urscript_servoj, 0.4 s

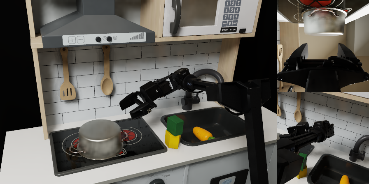R joints -7 24 -9 67 97 -109, 371 104 156, -11 93 -35, -99 -12 0, 56. Camera -190 334 467, 84 -38 -39, -40 -92 3
servoj([-0.1161, 0.4266, -0.1571, 1.1667, 1.6901, -1.9076])
rq_move(2)

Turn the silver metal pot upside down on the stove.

halt
